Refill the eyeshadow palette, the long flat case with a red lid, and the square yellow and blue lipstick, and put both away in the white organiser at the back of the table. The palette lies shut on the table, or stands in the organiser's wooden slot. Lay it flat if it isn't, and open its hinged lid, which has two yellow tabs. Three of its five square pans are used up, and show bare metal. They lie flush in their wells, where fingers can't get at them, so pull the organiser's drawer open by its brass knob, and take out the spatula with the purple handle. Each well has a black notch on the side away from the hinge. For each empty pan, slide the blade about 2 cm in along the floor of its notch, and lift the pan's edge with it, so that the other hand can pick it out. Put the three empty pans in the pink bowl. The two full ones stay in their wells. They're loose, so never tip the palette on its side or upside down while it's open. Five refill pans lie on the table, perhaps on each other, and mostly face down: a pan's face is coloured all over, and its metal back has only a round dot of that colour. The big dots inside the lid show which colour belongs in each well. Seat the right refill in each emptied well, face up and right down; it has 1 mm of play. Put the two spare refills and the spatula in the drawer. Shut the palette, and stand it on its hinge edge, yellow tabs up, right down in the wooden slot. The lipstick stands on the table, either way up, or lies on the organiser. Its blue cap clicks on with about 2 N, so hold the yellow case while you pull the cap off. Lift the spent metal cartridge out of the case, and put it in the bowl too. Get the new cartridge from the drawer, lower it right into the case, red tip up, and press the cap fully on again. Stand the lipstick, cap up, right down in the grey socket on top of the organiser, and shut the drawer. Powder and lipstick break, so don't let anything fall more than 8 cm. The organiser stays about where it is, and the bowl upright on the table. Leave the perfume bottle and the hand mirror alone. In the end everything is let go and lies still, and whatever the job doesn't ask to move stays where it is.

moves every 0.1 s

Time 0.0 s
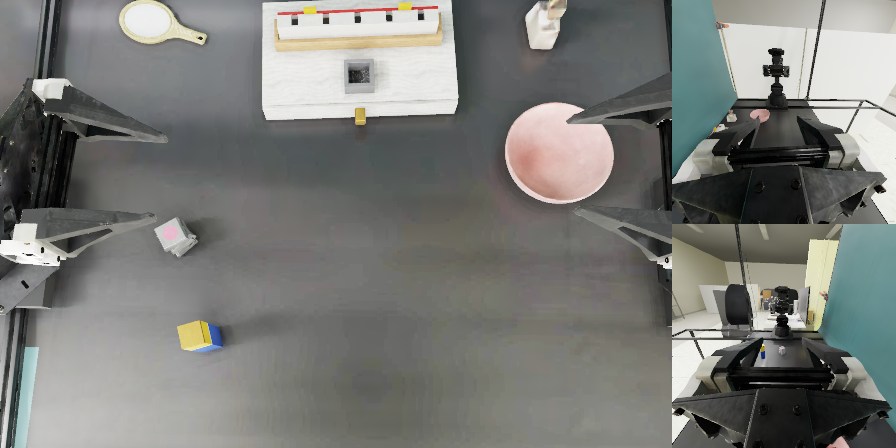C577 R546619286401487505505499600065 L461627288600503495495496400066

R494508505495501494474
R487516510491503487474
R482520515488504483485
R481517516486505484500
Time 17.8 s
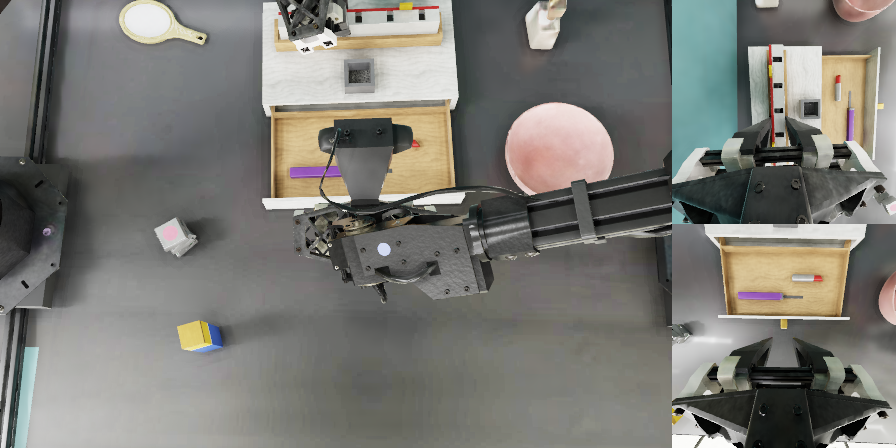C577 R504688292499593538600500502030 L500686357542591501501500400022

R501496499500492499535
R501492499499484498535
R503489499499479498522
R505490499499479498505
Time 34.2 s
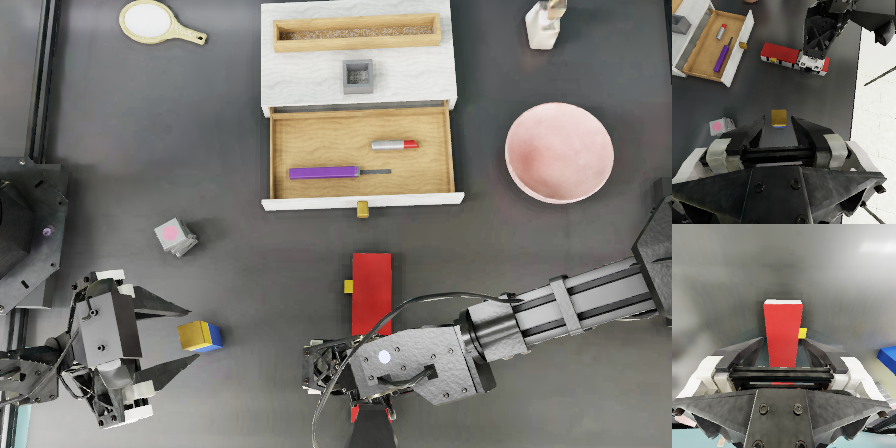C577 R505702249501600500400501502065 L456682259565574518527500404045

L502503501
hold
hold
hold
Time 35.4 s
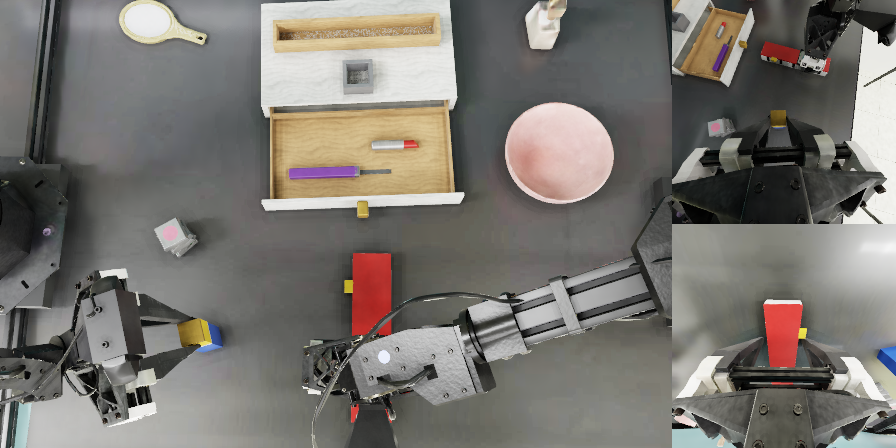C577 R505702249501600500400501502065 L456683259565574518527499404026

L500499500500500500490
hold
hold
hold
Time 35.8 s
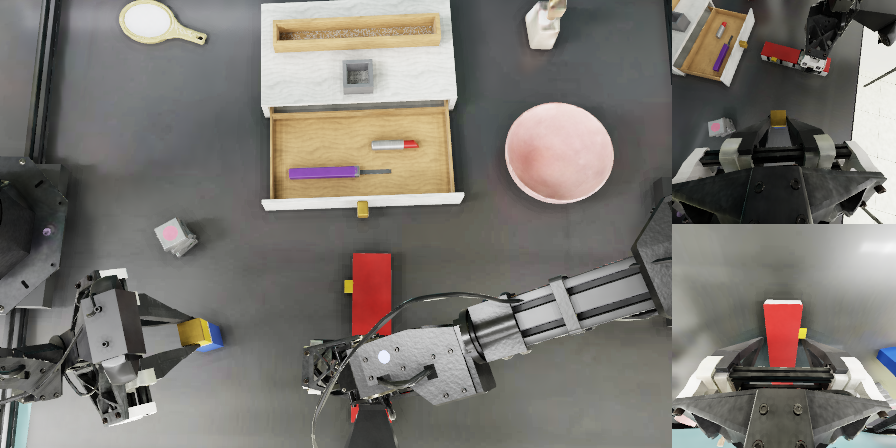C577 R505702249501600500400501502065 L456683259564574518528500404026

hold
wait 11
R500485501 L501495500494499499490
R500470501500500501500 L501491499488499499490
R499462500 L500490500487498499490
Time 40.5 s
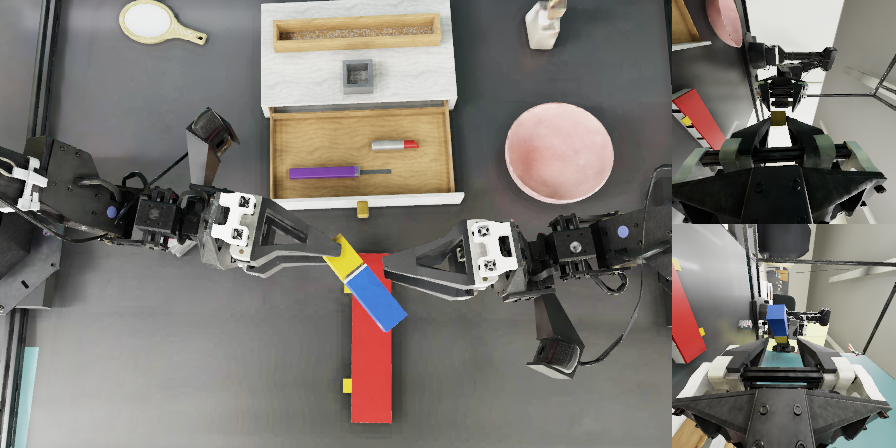C577 R510653271401501488499400499046 L498655276599502483502400500026

R497504502 L502496497499500497490
R499504500 L501496497
R499505500 L501497496
R499504500 L501497497
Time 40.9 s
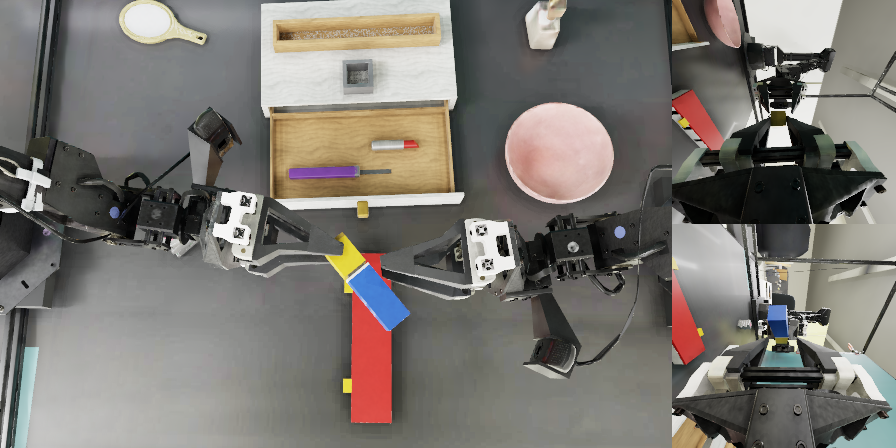C577 R509653271401500489500400499046 L499655276599502484502400500026

R499504500 L500497497
R500502500 L500497497
R500502500 L500498497
hold
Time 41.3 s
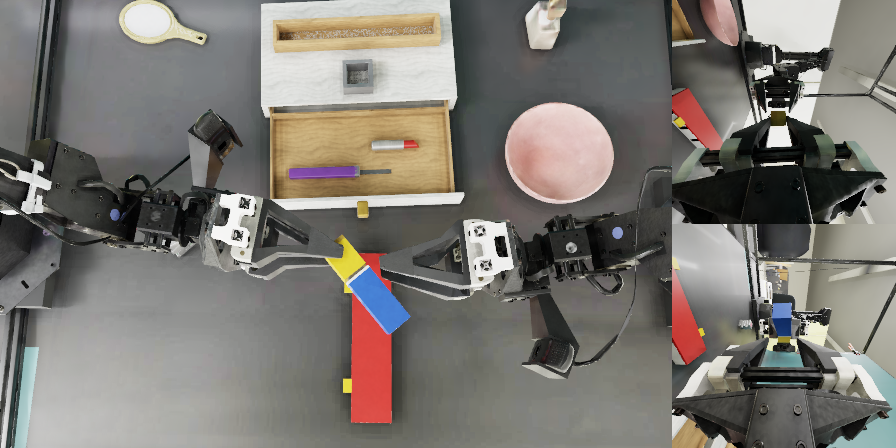C577 R509654271401501489500400499046 L499654276599500483500400501026

hold
hold
hold
R493499499501501500500
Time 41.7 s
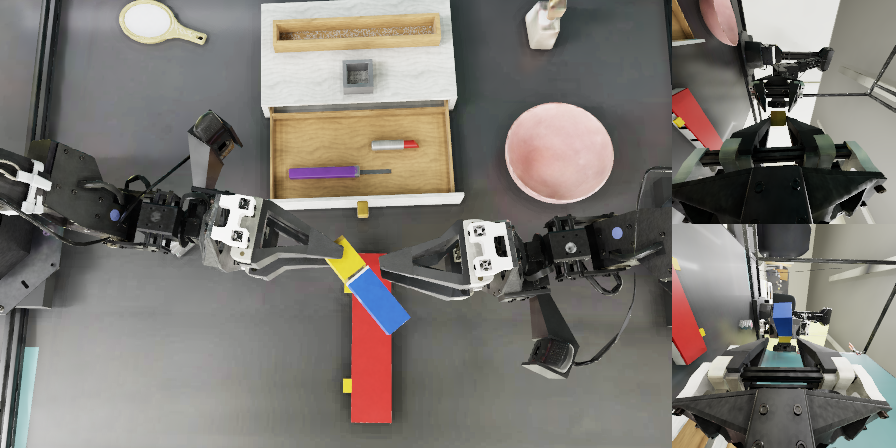C577 R509654271401500489500400500046 L499654276599500483500400500026

R486497498
R483496498502502500500
R487497497
R489498496
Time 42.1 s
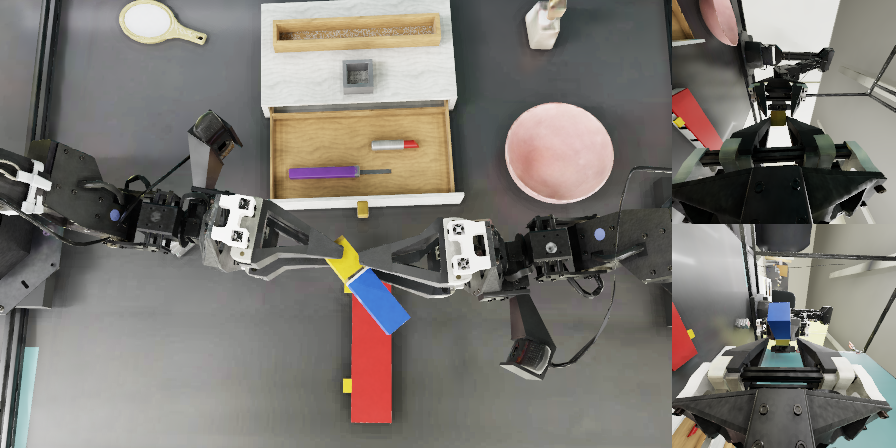C577 R504653272400500491500400499046 L499654276599500483500400500026

R491499495
R491500496
R491499496
R491499496
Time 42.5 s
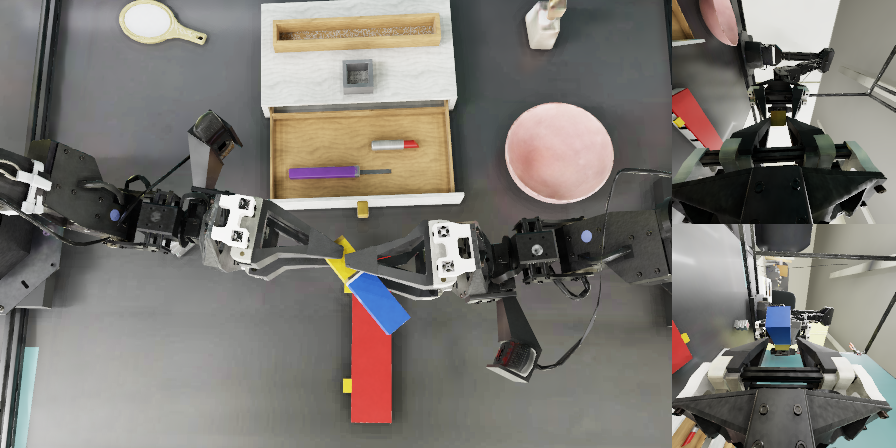C577 R501653271400501491500400499046 L499654276599500483500400500026

R492499497
R495499497
R498500498
R499499498
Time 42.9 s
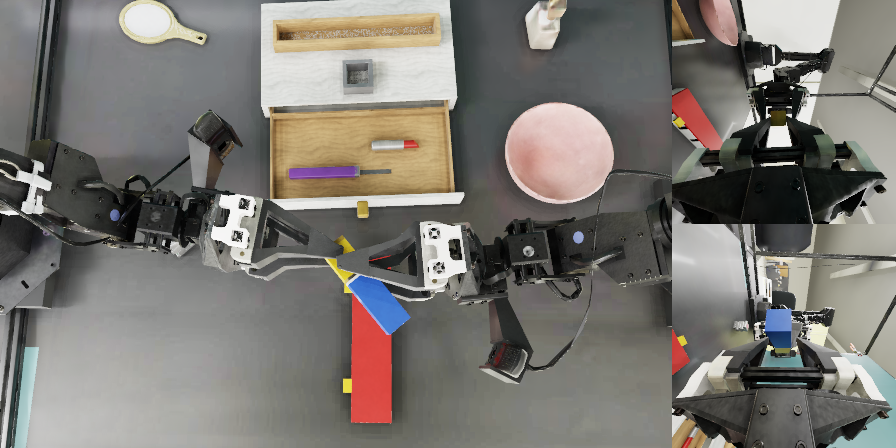C577 R499653271400501491499400498046 L499654276599500483500400500026

R500499498
R500499498
R500498498
R500499498
R500499498
R500499498
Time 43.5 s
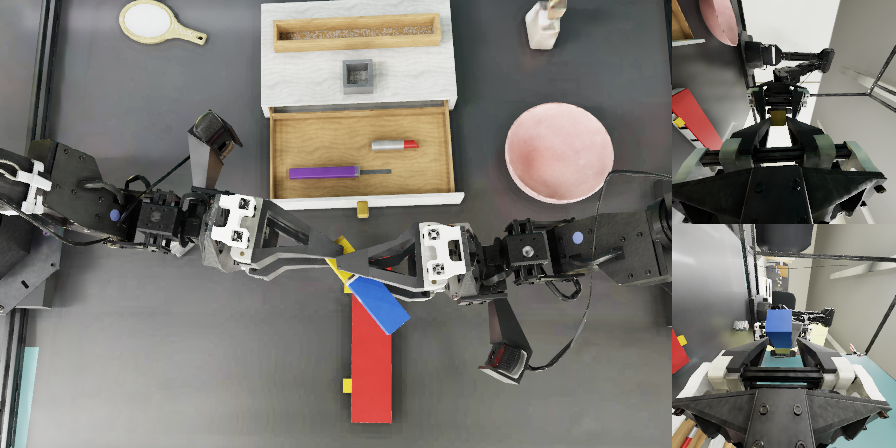C577 R499653271400501491499400498046 L499654276599500483500400500026

R500498498
hold
hold
R500499500500501501469
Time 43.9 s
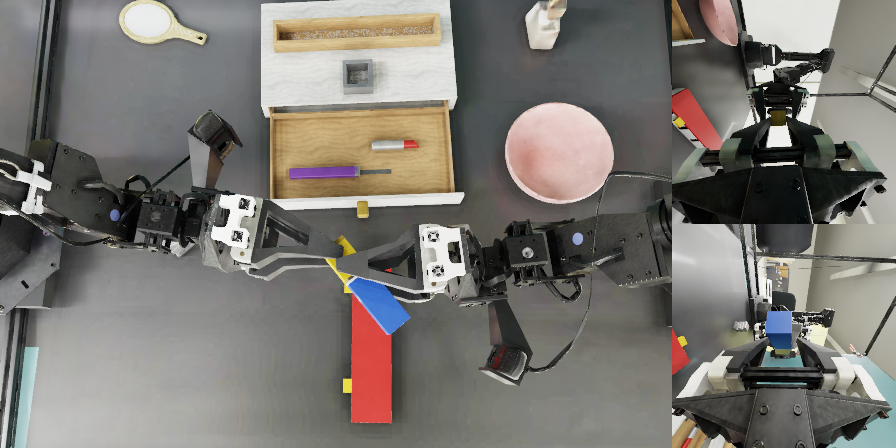C577 R499653271400501491499400498040 L499654276599500483500400500026

R500499500500501501469
R500499500500500500481
R500500500500500500490
R500500500500500500490
R500499501500500500490
hold
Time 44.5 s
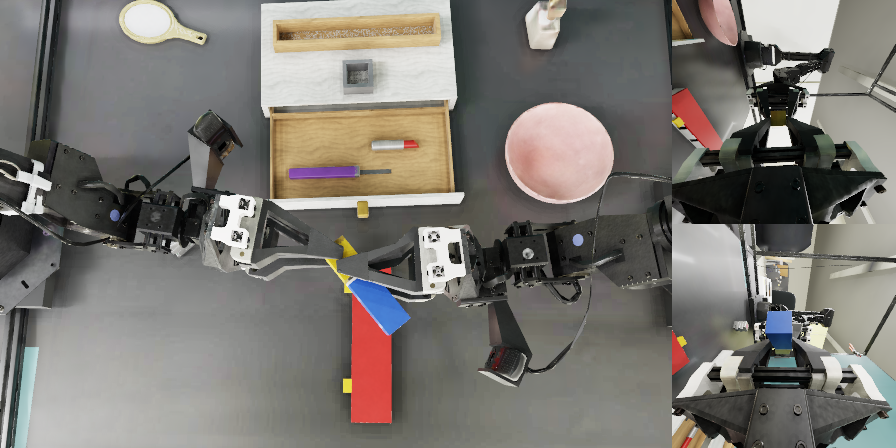C577 R499653271400501491500400497026 L499654275599500483500400500026

L500501500501500500519
L500501500501500500519
L486501504501499500513
L471501507
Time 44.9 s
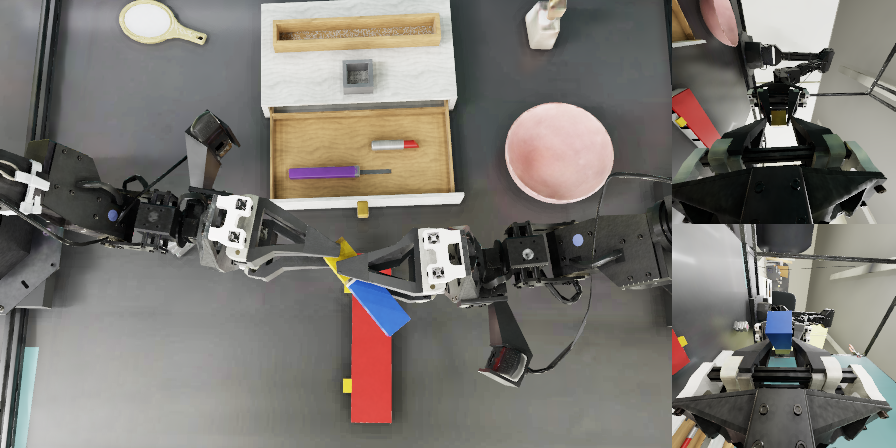C577 R499653270400501491499400497026 L497654276599500483500400500043

L468499507
L471500512507498502500
L475503519514495504500
R500502515492502497490 L482505524518493506500
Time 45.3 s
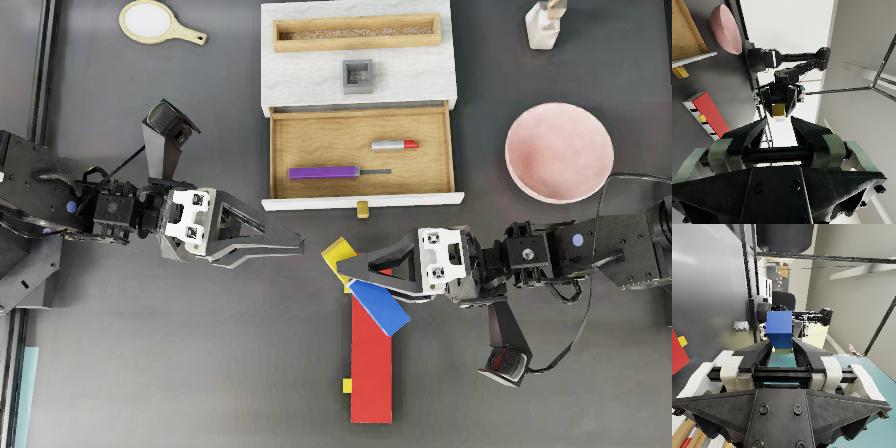C577 R499653270400501491499400499026 L488654279599503486502401489043

R501504530485503494490 L488507525519493507500
R501506542481505493490 L491508524519494508500
R502508545481505492490 L492509524520494509500
R503509542482505492490 L493508525519494510500
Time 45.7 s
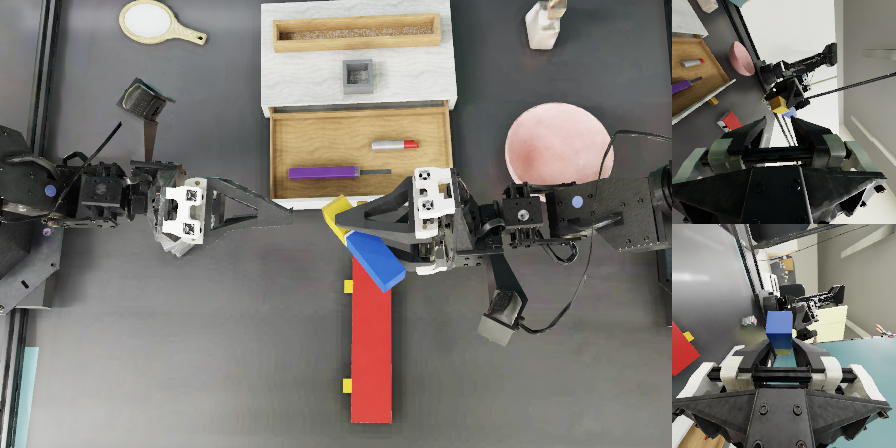C577 R499655283400507495492403523026 L486655287599514495511407464043

R503510540482505492490 L493509524519495510500
R503509540482505492490 L495507525519495510500
R502507540481506493490 L496506526519496510500
R501506540481506494490 L497504526518497511500
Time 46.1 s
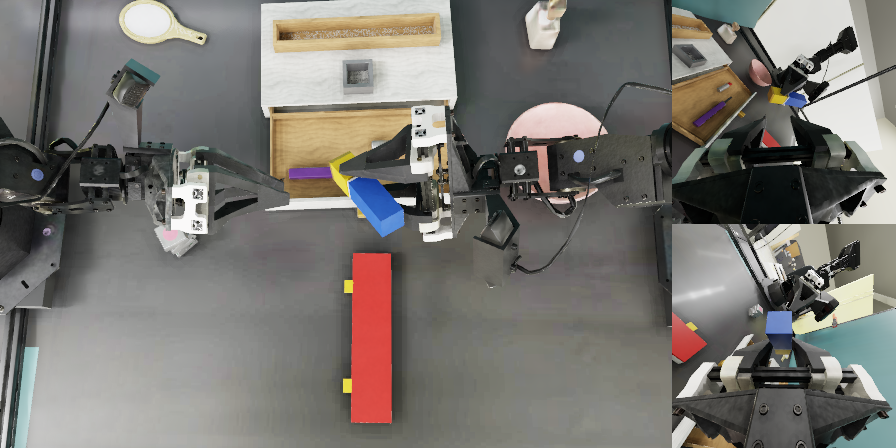C577 R500658297401516499485413547026 L484659294596526504524421443043

R501506539482506494490 L497503527517497511500
R501506538482506494490 L497504527517498512500
R501509538482506494490 L496504527517499513500
R501510538481507494490 L497503527516500514500
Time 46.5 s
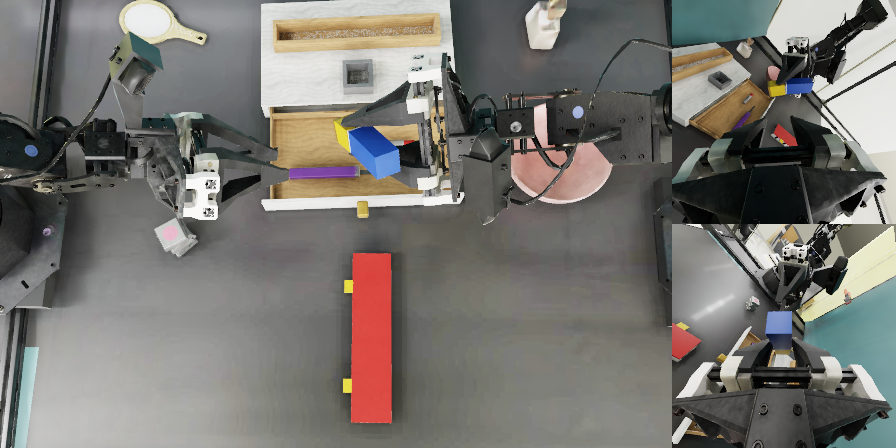C577 R501659309402521502485428568026 L483661303591539512534441427043

R501512539481507493490 L497504527515500514500
R501512539481507493490 L497504527515501514500
R501512538481507494490 L496504527514502515500
R501513538481507494490 L496503529513503516500
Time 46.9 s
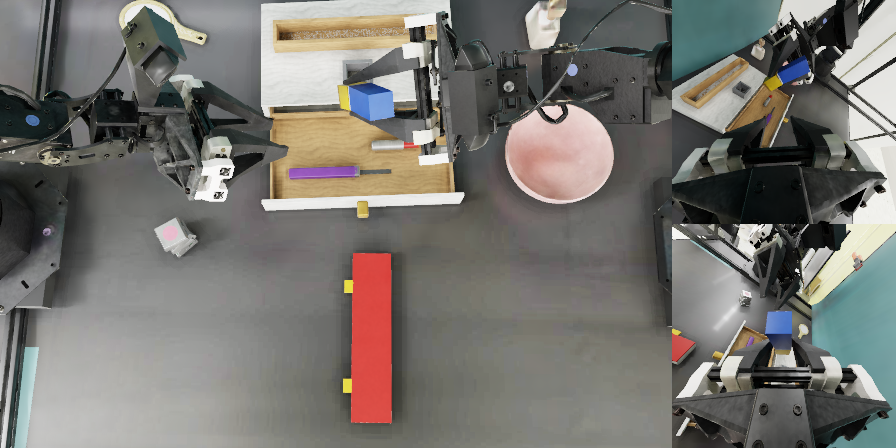C577 R501662322404528504488449585026 L482663311584552518540463416043

R501513538482507495490 L496503529512504516500
R501513537481508495490 L496504530511506517500
R501514538481508495490 L496507530510507518500
R501522534483507496490 L496507530507508517500
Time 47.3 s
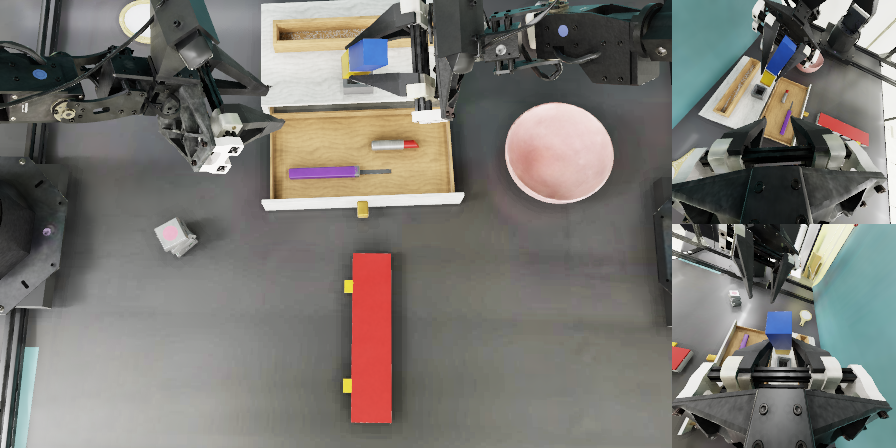C577 R501665334406534505495472596026 L480665321573565520537487408043

R502530530486506496490 L496506530504508516500
R501533519491504497490 L496506530503510516500
R500531510496502499490 L496506529502511515500
R500520504 L497504520500507510500
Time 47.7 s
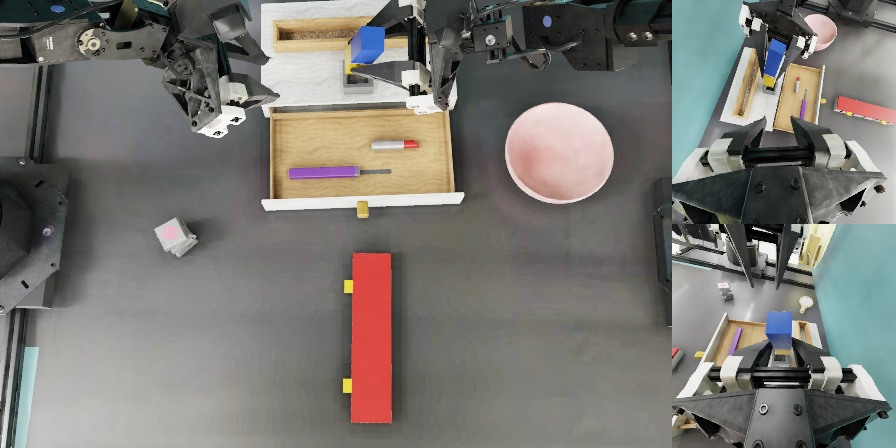C577 R502675340407537506499482598026 L479667330562577515524499403043

R501511502 L498503519499506508500
R501504502 L498502517499508507500
R501502501 L498502519499508507500
R501502501 L498501514499504504500
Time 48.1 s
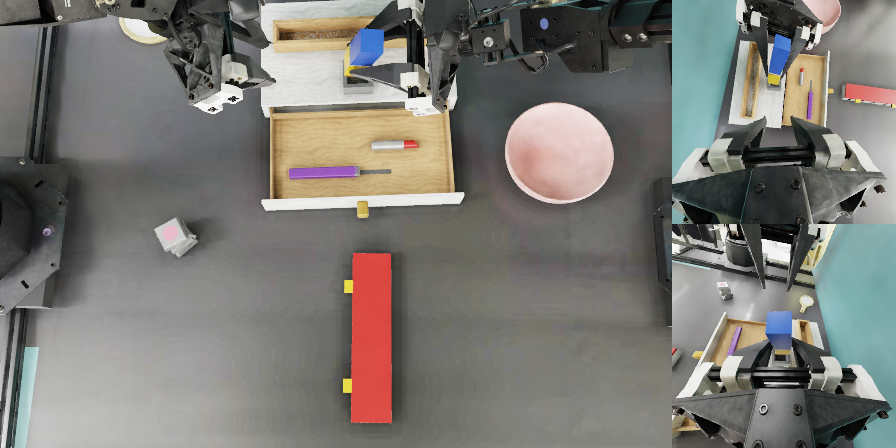C577 R501676340407536506499483599026 L478669335555583509514502401043

R501502501 L499500511498504503500
R501502501 L499500510498504503500
R501502501 L499500511498504503500
R501502501 L499500511498504502500
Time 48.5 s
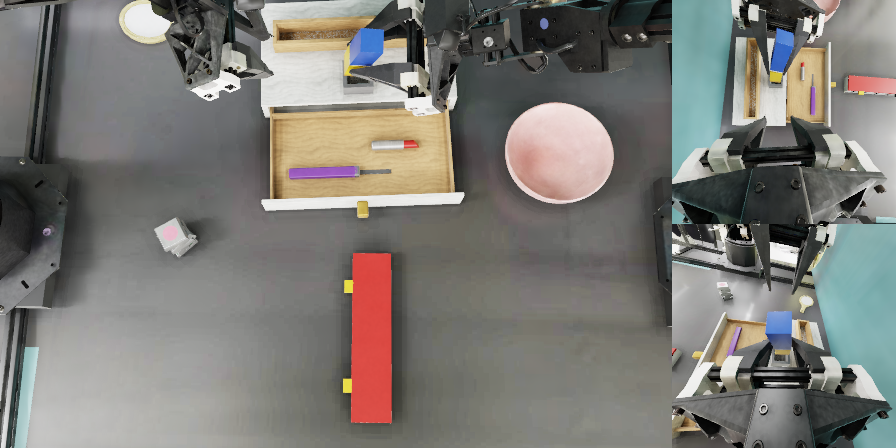C577 R501676340407536506499483598026 L478670338552585505506502400043

R501503501 L499500511498504502500
R502503501 L499499511498504502500
R502503501 L499499508
R501501501 L499498505
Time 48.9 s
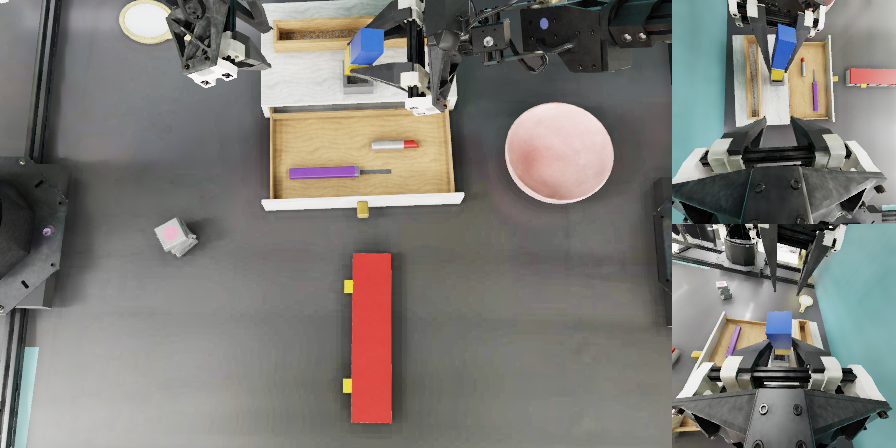C577 R502676340407536506500482598026 L477670340550587501500501400043

L500498503
L500497503
L500498502
L500497502
L500498502
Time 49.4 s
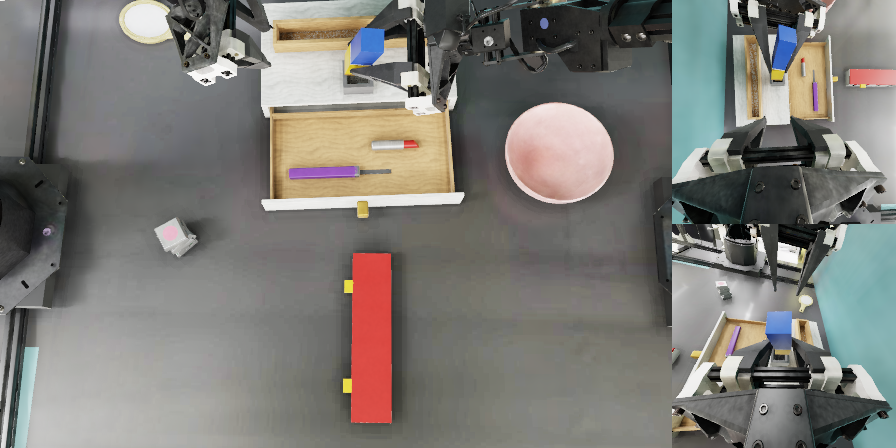C577 R502676340407536506500483598026 L477670341550587501501500400043

L500498502
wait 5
R501503500
R501506501
R501506502
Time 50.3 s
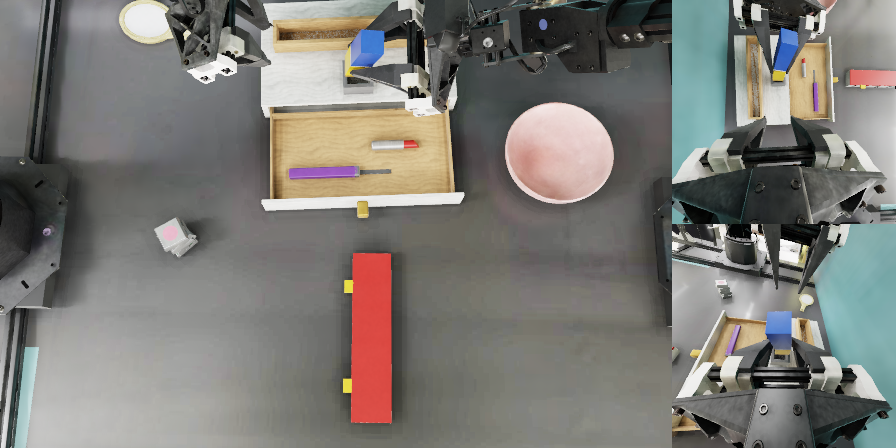C577 R502677340407537506499483598026 L477670341550587501501500400043

R500506502
R500506502
R500506502
R499504502
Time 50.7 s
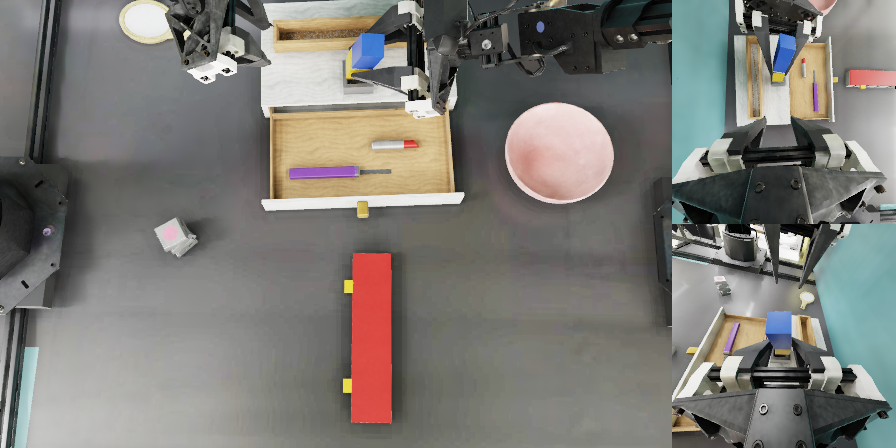C577 R502680341407537506499483599026 L477670341550586501501500400043

R500502501
R500499500
R501498499
R502499497
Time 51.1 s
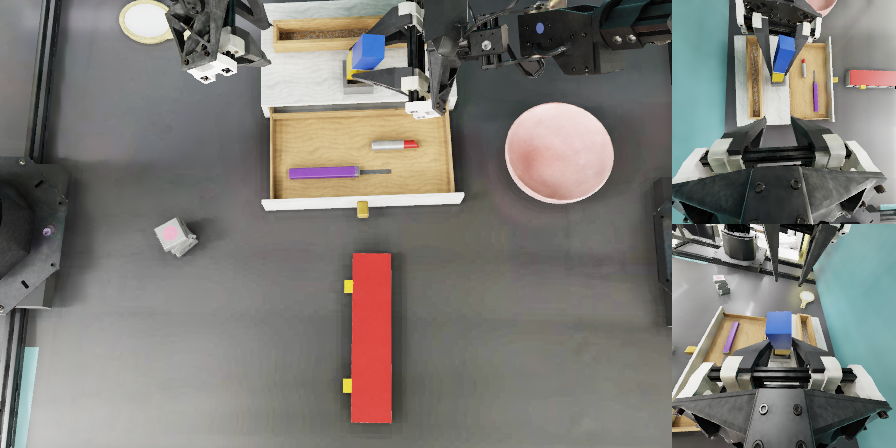C577 R502681341407537506500483599026 L477670341550586501501500400043

R503498496
R503497495
R503496495
R501497497497499496490
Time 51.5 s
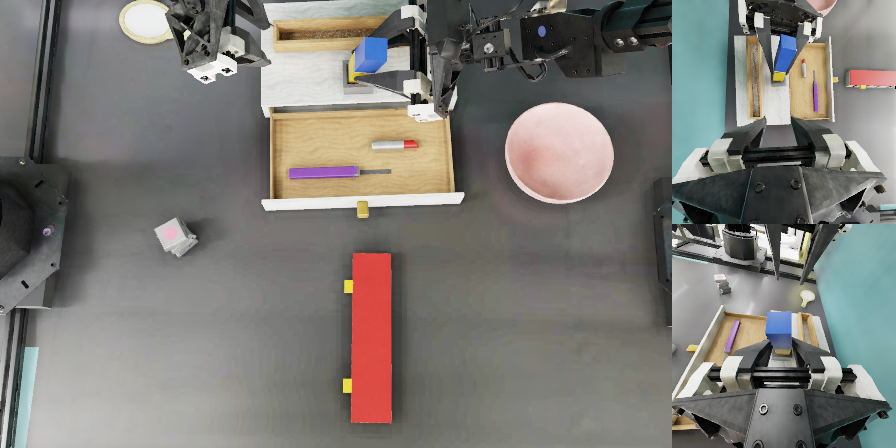C577 R503681340407537506500484599026 L477670341550586501501500400043

R499498500493499492490
R498500501492498489490
R497500501493497488490
R496501501494497487490
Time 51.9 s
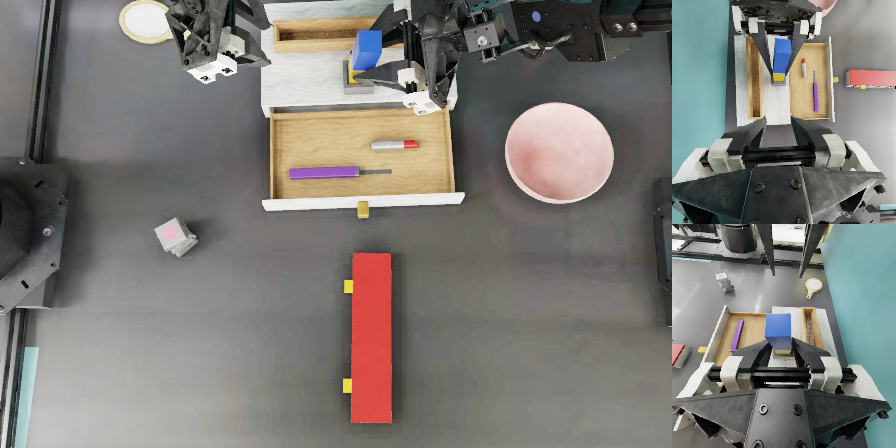C577 R502682341412548500498497600026 L477670341550586501501500400043

R496501502495497487490
R496503501498497491490
R497505501501498496490
R498506501
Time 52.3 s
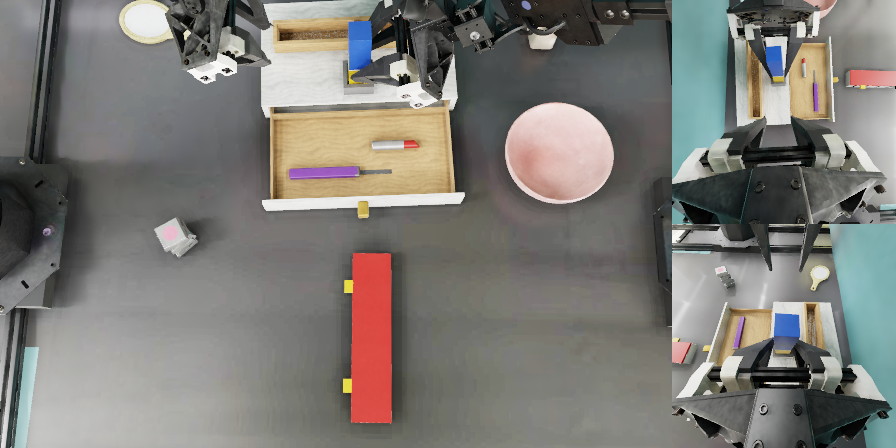C577 R502683341417556496496502600025 L477670341550586501501500400043

R498507502
R497506502
R497506502
R497503502
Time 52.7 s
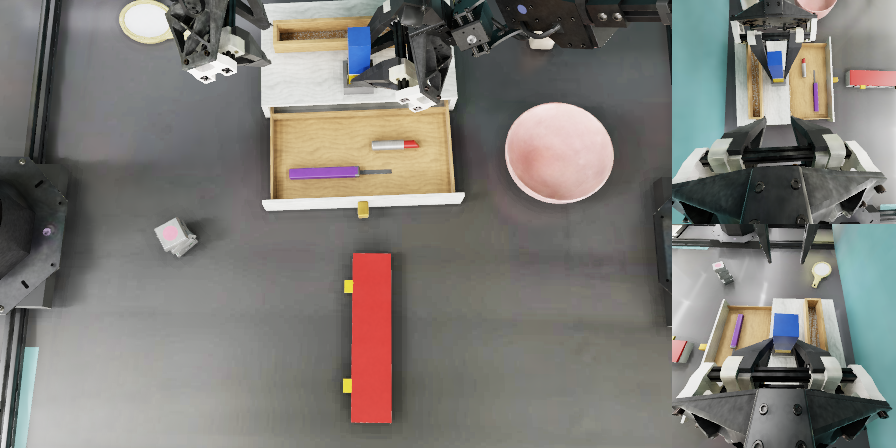C577 R501686341418556495496502600025 L477670341550586501501500400043

R497501502
R498499501
R498499501
R497498502
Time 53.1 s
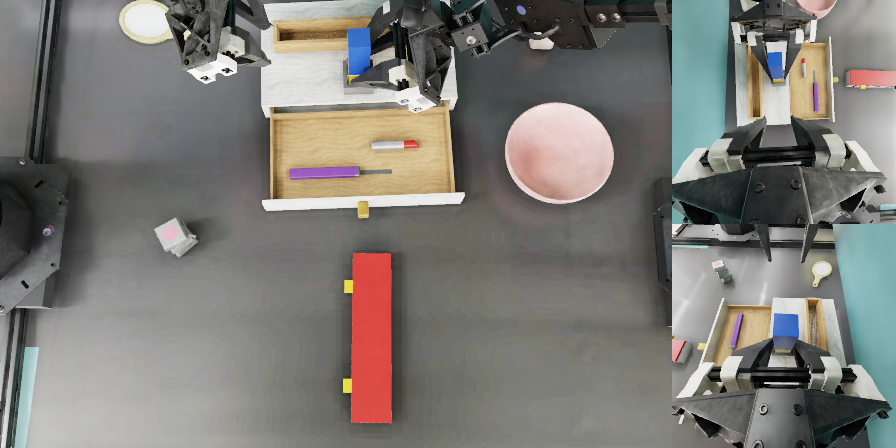C577 R501686341418556495495501600025 L477670341550586501501500400043

R497498502
R497497502
R498499501
R498498501
R498498501
R499499501
R499498501
R499498500
R499498500
R499498501
R499498501
R498498501
R498498501 L512502499
R499498501 L523504499
R499498501 L531505498
R499498501 L533506497
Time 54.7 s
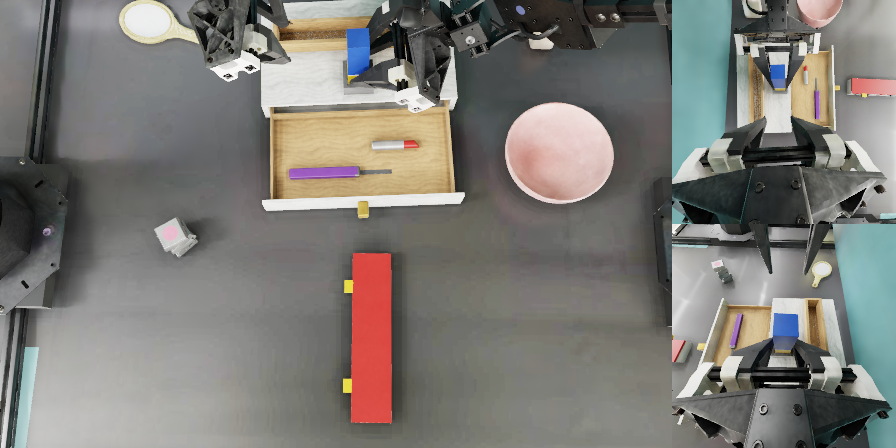C577 R501686341418556495495501600025 L484670342550586501503500400043

R499498501 L533506498
R499498501 L532506499
R499498501 L521505498
R499498501 L519503498
